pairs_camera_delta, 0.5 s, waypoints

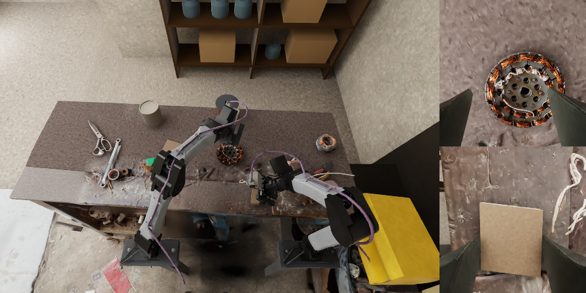R 179 217 1009, -61 40 68, 8 -83 56, 67. L 35 -36 1082, 25 -4 97, 93 30 -22, 87. Camera 995, -2 -54 -84

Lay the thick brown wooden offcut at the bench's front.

R: position x=-1 y=-3 z=-2 rotation rx=+0.9 ry=-0.5 rz=+0.2 grip=-11 | L: position x=+23 y=-8 z=+13 rotation rx=+1.8 ry=+0.8 rz=+1.2
